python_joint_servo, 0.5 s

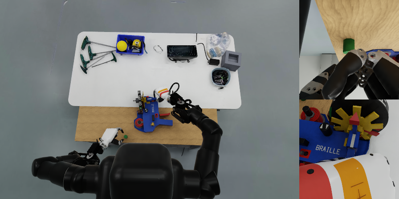R joints 61 -10 -7 52 -70 -4 -2, 465 -49 71, -24 60 -77, 94 33 -3, 15, tips -40 131 183, -44 171 202, -46 125 145, -65 132 133, -87 137 128. L joints -7 41 -7 -104 105 38 28, 216 144 56, 5 -76 -65, 100 6 0, 37, tips 36 102 196, 38 173 208, 41 119 149, 61 124 139, 84 127 136. Camera 79 -25 1306, 29 1 -96, 4 -100 0
right.servo_j([1.070, -0.183, -0.129, 0.901, -1.229, -0.074, -0.039])
right.gripper.move(0.015)
right.move_thumb(-0.040, 0.131, 0.183)
right.move_index(-0.044, 0.171, 0.202)
right.move_middle(-0.046, 0.125, 0.145)
right.move_ring(-0.065, 0.132, 0.133)
right.move_little(-0.087, 0.137, 0.128)
left.servo_j([-0.124, 0.721, -0.121, -1.819, 1.837, 0.663, 0.489])
left.gripper.move(0.037)
left.move_thumb(0.036, 0.102, 0.196)
left.move_index(0.038, 0.173, 0.208)
left.move_middle(0.041, 0.119, 0.149)
left.move_ring(0.061, 0.124, 0.139)
left.move_little(0.084, 0.127, 0.136)

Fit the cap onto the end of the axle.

right.gripper.move(0.000)
right.move_index(-0.044, 0.170, 0.202)
left.servo_j([-0.025, 0.619, -0.246, -1.702, 1.875, 0.595, 0.421])
left.gripper.move(0.034)
left.move_thumb(0.036, 0.103, 0.196)
